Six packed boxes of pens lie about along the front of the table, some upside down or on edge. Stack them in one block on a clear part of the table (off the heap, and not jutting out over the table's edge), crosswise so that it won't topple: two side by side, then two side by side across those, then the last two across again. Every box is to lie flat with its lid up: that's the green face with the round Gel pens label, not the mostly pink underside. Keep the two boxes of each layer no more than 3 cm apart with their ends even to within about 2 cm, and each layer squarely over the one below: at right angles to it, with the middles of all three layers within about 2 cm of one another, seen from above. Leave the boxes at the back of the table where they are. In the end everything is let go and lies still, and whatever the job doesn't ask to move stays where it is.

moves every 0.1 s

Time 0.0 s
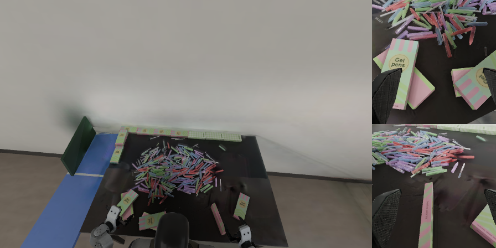C546 R569733305469528591595504531083e552736236 L431736314536559572591496459082e428731250

R495500500500497500492 L497504503498501501493
R489500499500495501492 L494508506496501502493
R476499498501488502500 L487517514492502505495
R465498497501482503500 L480525519489503508500
R450498497501475503500e503494495 L473535527485505511500e478478523
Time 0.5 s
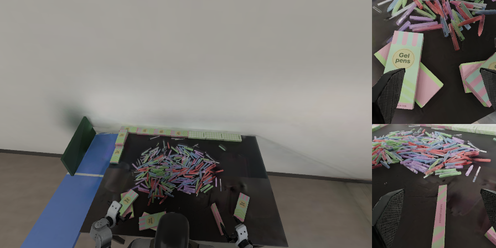C546 R560733305456527585589506544076e552736237 L427742319534569564590496456076e424728254

R441499496501470502500e506492495 L468542531482505512500e477476532
R432499498502466500500 L470541529482505511500
R430500499503466499500 L474538524484504509500
R428504501502466495500 L479528515488502508500
R429509502502467490500e524498528 L484520511491502506500
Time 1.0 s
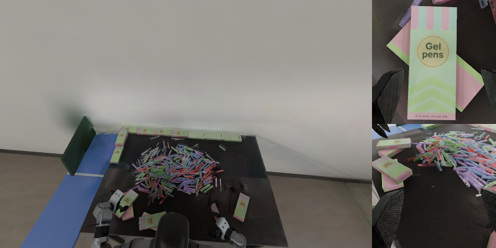C546 R532733306421528555558503581076e557735241 L417757330527586544587498450076e418720267

R429513503501468487500e530497542 L491510505496501504500
R428516503500469486500 L495502504
R429520503498471485500 L498497502
R430526502496473483500 L498496503
R433532499494475483500 L498495503
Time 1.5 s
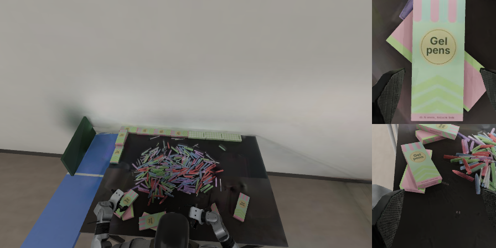C546 R501738310413546517515492599076e565735269 L416760330526588541587498450076e418720270

R435537499493477484500 L498495504
R438541497493479486500 L499495504
R440542497494481488500 L499496503
R450538496496485492500 L499497502
R458532498498488495500 L500498501
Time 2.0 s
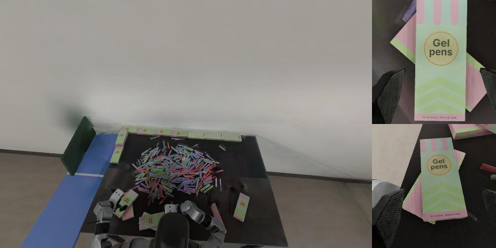C546 R475754309420558486485503599076e549736293 L416759331525587542587499450076e418720270

R471521499499492498500
R479513501501494500500
R490505502502497500500
R494499503503498501500
R496495503503498501500
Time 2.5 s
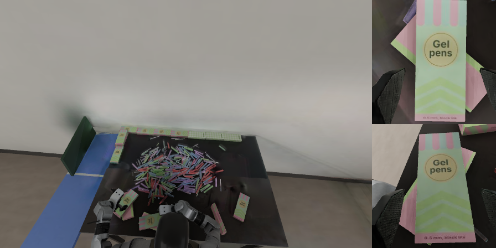C546 R469760309422559481480506598076e543737295 L416759331525587542586500450076e418720270

R496494503503498501500
R496494503503499501500
R497493502503499501500
R498495502
R499496502
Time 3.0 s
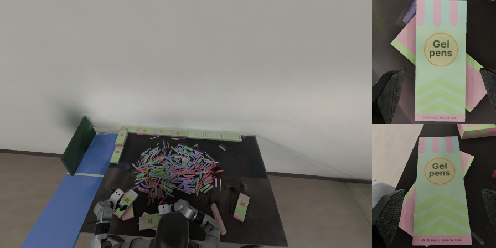C546 R469759310422559481479503598076e543736296 L416759331525587542586500450076e418720270

R499498502
hold
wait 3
R500503500
R500506500
R499513499
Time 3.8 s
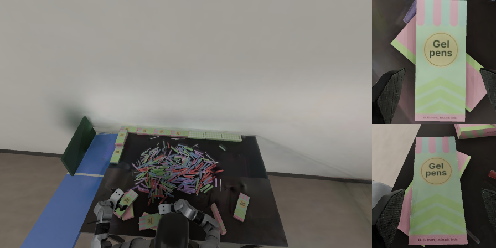C546 R468759311421559482479502598076e543736296 L416759331525587542586500450076e418720270

R498519497
R497523497
R497523497
R498519497
R499514497
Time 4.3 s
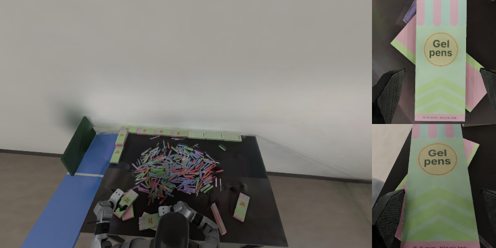C546 R468767310422559482479503598076e542738294 L416759331525587542586500450076e418719270

R499508497500499500473
R499504497500499500473
R500503497500499500484
R500502497499499500485
R500502497499499500485
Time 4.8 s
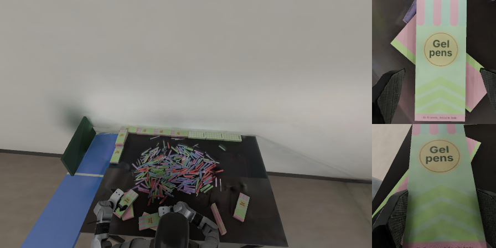C546 R467768310421559481478502598064e542739293 L416759331525587542586500450076e418719270

R500503497499500500485
R500502497
R500502497
R500502498
R501502498
R501498498
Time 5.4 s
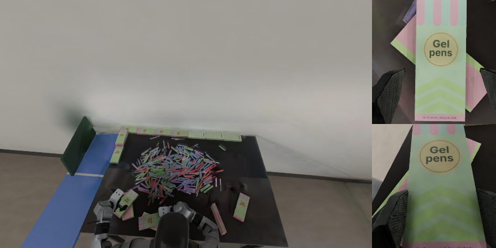C546 R467768310421559481478502598064e542739293 L416759331525587542586500450076e418719270

R501493498
R505485499500502500490
R508477501500504501490
R517472503501510502490
R525473503501515502490
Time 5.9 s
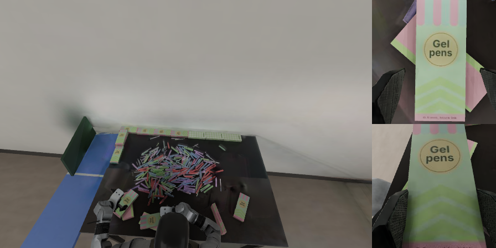C546 R472763309422561487486504599063e546739290 L416759331525587542586500450076e418719270

R540482504501523502490
R549489505502529502490
R556495506503532502490
R557495508504533502490
R553498510505531502490
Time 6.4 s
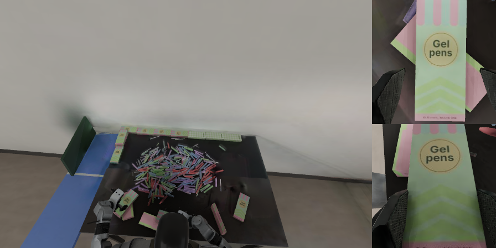C546 R495765308424562521532507595063e560740268 L416759331525587542586500450076e418719270

R549500511506528502490
R537503511507521502490
R530505510507516501490
R517505509506509500490
R510506507504504500490
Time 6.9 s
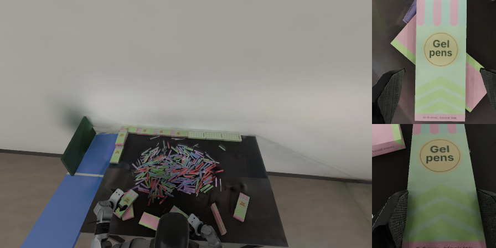C546 R509769309433560543556504583063e562737250 L416759331525587542586500450076e418719270

R503502505503501500490
R501500502
R499498500
R499498500
R499498500
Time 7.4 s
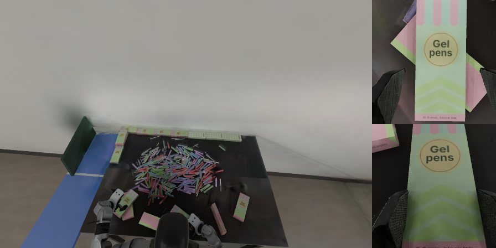C546 R510769310433560544557503582063e562737250 L416759331525587542586500450076e418720270

R499497500
R499498500
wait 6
R500502500 L500503501
R500503500 L500506501
R500507499 L500513501
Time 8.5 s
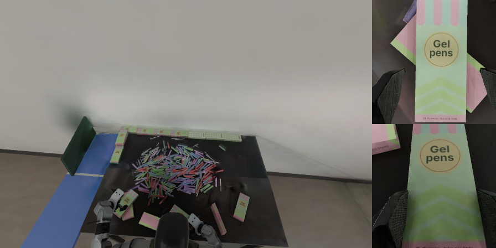C546 R509769310433559545557502582063e562737250 L416760331525587542586500450076e418720270

R501510499 L500519501
R500512499 L499523502
R499512500 L499524502
R499510500 L499519502
R500508500 L500514501
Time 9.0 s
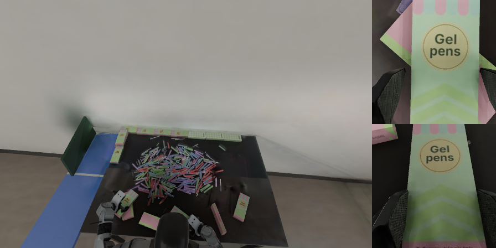C546 R509773310433559544556502583063e561737249 L415768331525587542587500450076e420724270

R500504500500500500514 L500508501499500500472
R500503500500500500513 L501505500500500499472
R500503500499500500510 L501502500500500500484
R500502500 L501502500500500500486
R500497500 L501502500500500500486
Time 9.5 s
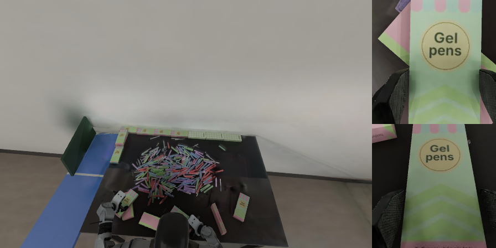C546 R509774310433559545556502583075e561737249 L415769332525587542587500450063e420724271

R500492500 L501502500500500500486
R505481500501502500500 L501498500
R510473500502503500500 L501493500
R524466500504506501477 L505485500500502500490
R535463501505508501477 L509476501500504499490
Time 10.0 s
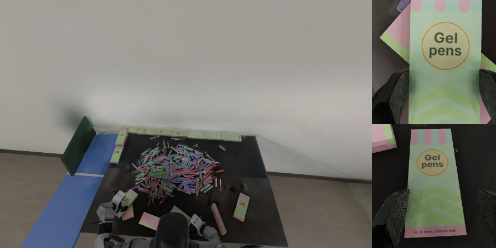C546 R515765309435559549560500580060e563733246 L416767331524588541586500450063e420723271

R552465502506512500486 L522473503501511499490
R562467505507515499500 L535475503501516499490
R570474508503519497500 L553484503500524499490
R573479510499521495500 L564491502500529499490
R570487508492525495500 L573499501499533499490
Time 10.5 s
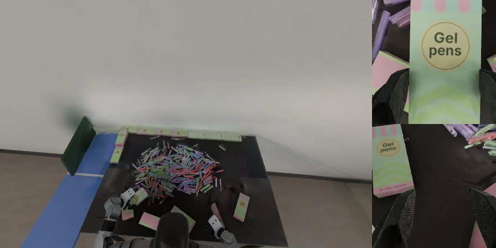C546 R541755310452560564578495563053e564723235 L434759333535587534568501427062e419721274

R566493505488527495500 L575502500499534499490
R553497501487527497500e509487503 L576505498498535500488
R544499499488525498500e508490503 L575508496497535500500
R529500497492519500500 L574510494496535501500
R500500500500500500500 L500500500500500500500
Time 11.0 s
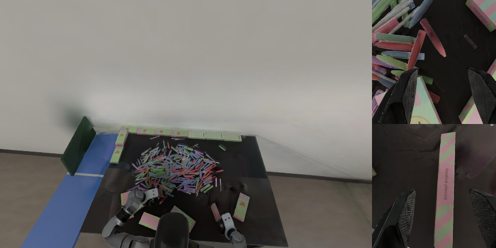C546 R558754309474571566593501536053e567720235 L465759333549586514526501403049e423723287

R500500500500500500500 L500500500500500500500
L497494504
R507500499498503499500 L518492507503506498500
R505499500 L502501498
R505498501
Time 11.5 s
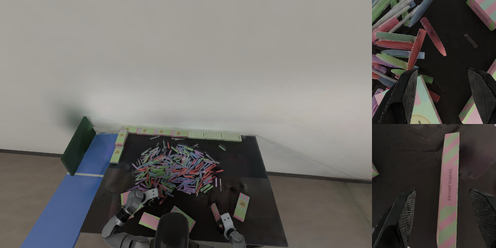C546 R557754309473571565593501538053e567720235 L464759334549586516528502404049e423723287

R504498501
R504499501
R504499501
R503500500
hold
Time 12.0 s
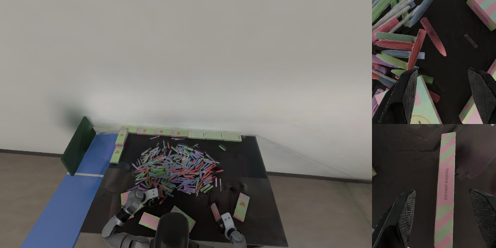C546 R558754309474571565593501537053e567719235 L464759334549586516527502404049e423722287

hold
hold
hold
R502499501500502500500 L496500499500498500534
R505499501500503500500 L491500499499496500534
R507500499499505500500 L479500499498490500522
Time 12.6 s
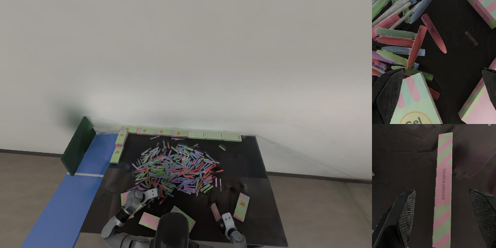C546 R559754309475571566594500535053e567720235 L463759334548586516530502405079e423722286

R507500499499505501500 L470499499497486500505
R507500499499506501500 L457499498497480500500
R507500500499505501500 L451498499497477501500
R505501499499504500500 L452497500498478501500
R502501499 L457496501498480501500
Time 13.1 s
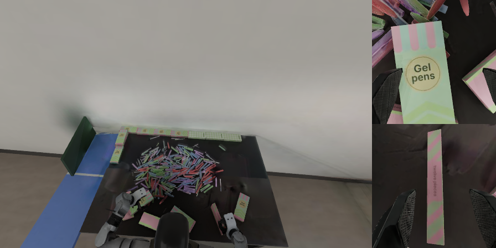C546 R562754309479572567596501529053e567720235 L445760333541588524555497417081e419720279

Re502493499 L468497501499485500500
Re503493499 L477497501499489500500
L487498500499494500500
L493500499499497500500
L496501499
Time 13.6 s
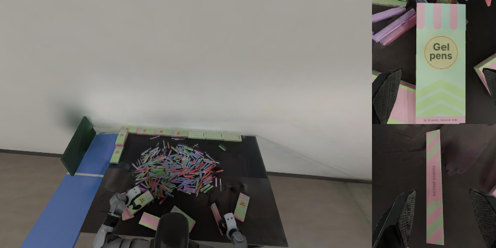C546 R562754309480572567596501528053e567719235 L438759334537589528564497424081e419719277

L497501499
L498501499
L498500499
hold
hold
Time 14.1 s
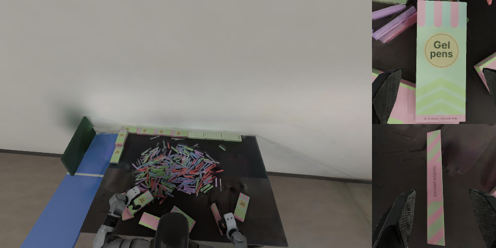C546 R562754309480572567596501528053e567718235 L437759333537589527565496424081e419719277

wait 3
L500503500
L500506500
L501513500502500500500
L502520500
L501523501503500501500
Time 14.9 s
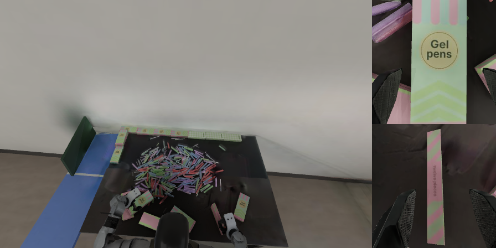C546 R562754309480572567596501528053e567718235 L438763333539588528565496424081e419721276

L499523502503500502500
L500519500
L500514501
L500508500501501502467
L500505500500500501467
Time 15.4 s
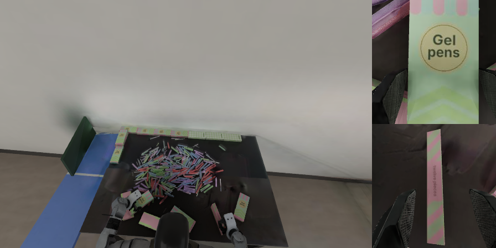C546 R562754309480572567596501528053e567718235 L438769333538588530565498424067e420724275

L500502500501500501478
L501502500500500500486
L501502500500500500486
L501502500500500501486
hold
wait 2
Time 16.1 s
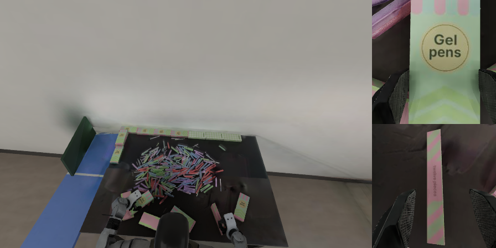C546 R562754309480572567596501528053e567718235 L438769333537588530565499424063e420724275

hold
L501497500
L501492500
L506483500500503500490
L510475501501505499490
L525473502501512499490
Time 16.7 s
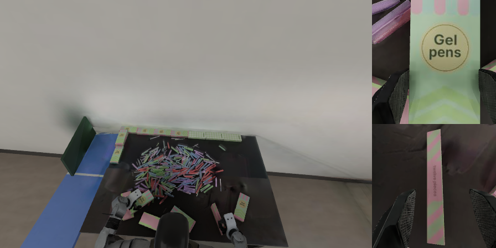C546 R562754309480572567596501528053e567718235 L440764333537588530562500422063e420722277

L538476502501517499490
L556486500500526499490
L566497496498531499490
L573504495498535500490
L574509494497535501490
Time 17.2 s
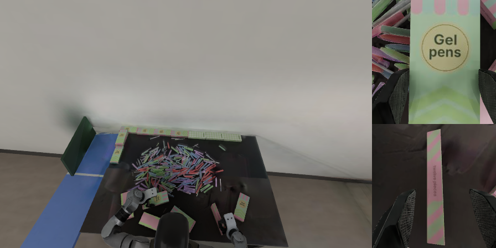C546 R562754309480572567596501528053e567718235 L466758334548586514526501403063e425722289

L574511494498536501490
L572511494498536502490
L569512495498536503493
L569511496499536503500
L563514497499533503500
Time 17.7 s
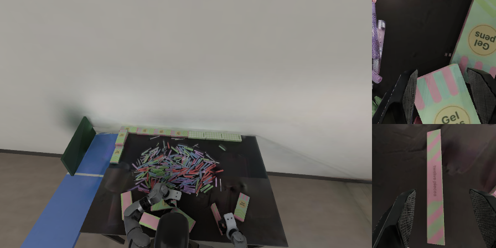C546 R562754309480572567596501528053e567718235 L500761332549586486472501404049e442725307

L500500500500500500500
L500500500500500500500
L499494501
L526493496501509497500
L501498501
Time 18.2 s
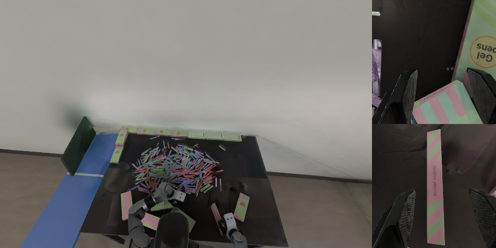C546 R562754309480572567596501528053e567718235 L503762331548586484468500405049e447726309

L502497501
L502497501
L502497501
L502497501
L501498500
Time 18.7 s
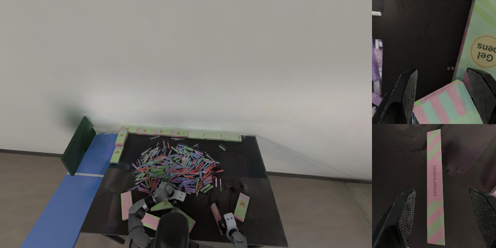C546 R562754309480572567596501528053e567718235 L503762332548586484468501405049e447726309

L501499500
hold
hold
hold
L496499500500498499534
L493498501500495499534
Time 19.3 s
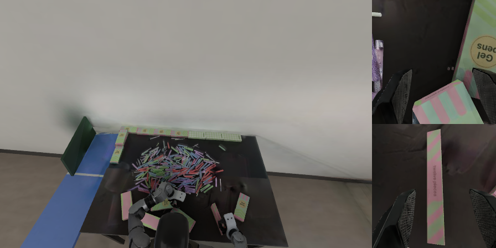C546 R562754309480572567596501528053e567718235 L502762331548586485468501405069e446725308

L483497501500489498522
L476496501500484497505
L467493503501478496500e468498479
L464490503502475495500e468497475
L466491502501476496500
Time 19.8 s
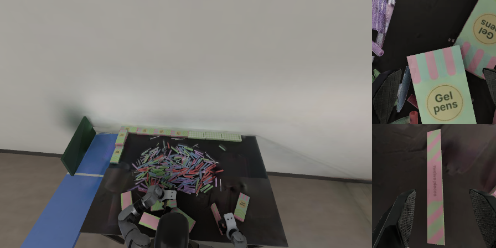C546 R562754309480572567596501528053e567718235 L489760333553585500495503400081e435725302

L472491501501479495500
L479492503501484496500
L484494503501488498500
L492496502501494499500
L495499500500497500500
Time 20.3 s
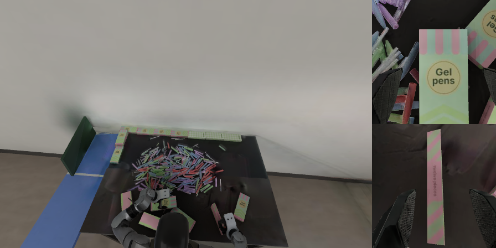C546 R562754309480572567596501528053e567718235 L482758334555583511514504401081e430726296

L497501499
L497502498
L497502498
L497502498
L499501499
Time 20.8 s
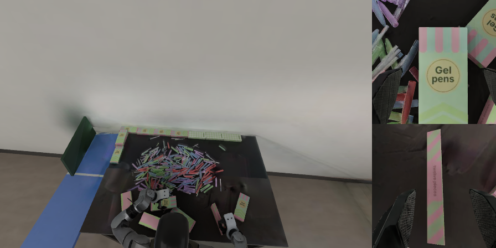C546 R562754309480572567596501528053e567718235 L482758334555583511514504401081e430726296

hold
hold
hold
hold
L499504500
L499507500
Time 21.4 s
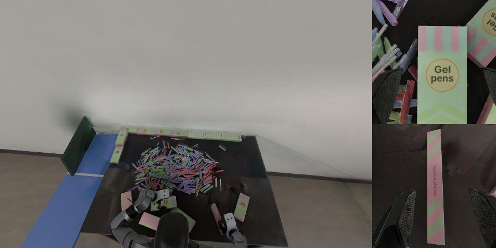C546 R562754309480572567596501528053e567718235 L482758334555583511515503401081e430726295

L500514501499500500500
L500519502
L500524501498500500500
L499524502
L500519502
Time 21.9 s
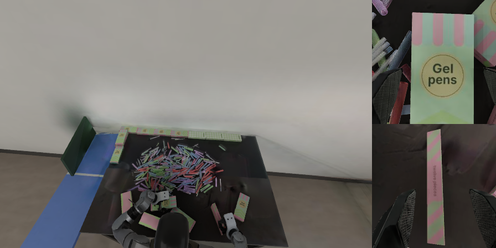C546 R562754309480572567596501528053e567718235 L482766333555583509515500401081e431729294

L500514502500501501500
L500508501500501501467
L500505500500500501467
L501502500500500501478
L501502500500500501485
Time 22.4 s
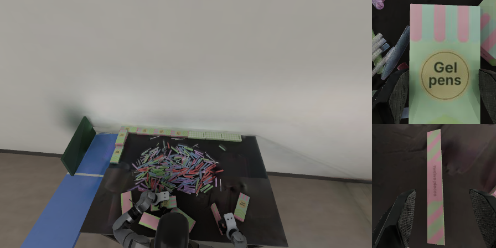C546 R562754309480572567596501528053e567718235 L481769334555583509515500401064e431730293

L501502500500500500485
L501502500500500500485
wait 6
L500498500
L500494500
L500488500
L500481500
